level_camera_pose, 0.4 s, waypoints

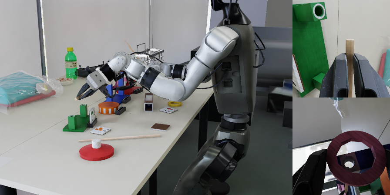R -129 312 1320, -95 23 -21, 25 97 -8, 55. L -207 300 1068, -76 64 -4, -64 -74 20, 7. Camera 400, 0 27 96, 100 0 0
R468578580405523479525597492055 L448575517424564496436426520007

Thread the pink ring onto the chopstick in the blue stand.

R468578580405523478525597493044 L449575520424565497436426519000
